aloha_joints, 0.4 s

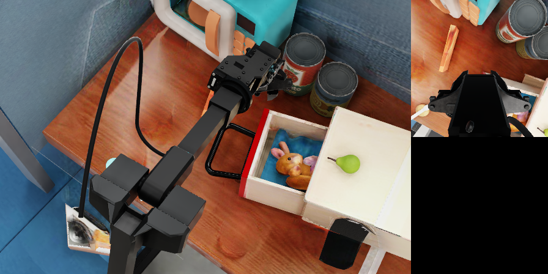R joints 9 22 -2 5 54 -32, 408 75 141, 26 12 -96, 61 -79 6, 31. Camera 28 -131 915, 32 26 -91, 63 -77 0
[0.156, 0.384, -0.031, 0.096, 0.946, -0.551, 0.58]

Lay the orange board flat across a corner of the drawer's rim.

[0.284, 0.479, -0.084, 0.056, 0.806, -0.215, 0.56]
